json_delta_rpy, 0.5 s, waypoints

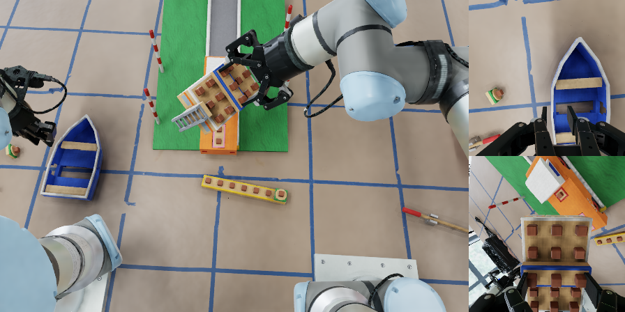R 397 -30 308, 2 67 -74, -59 -59 -55, 77. L 343 430 118, 0 -1 -100, -10 -100 1, 33. Camera -4 -44 900, 39 1 -92, 5 -100 1

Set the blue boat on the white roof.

{"right": {"position": {"x": -9.1, "y": -18.0, "z": -19.1}, "rotation": {"roll": -14.7, "pitch": -0.2, "yaw": 12.9}, "grip": 0.43}, "left": {"position": {"x": -2.6, "y": 3.8, "z": -15.5}, "rotation": {"roll": 0.3, "pitch": 0.0, "yaw": -0.3}, "grip": 0.38}}
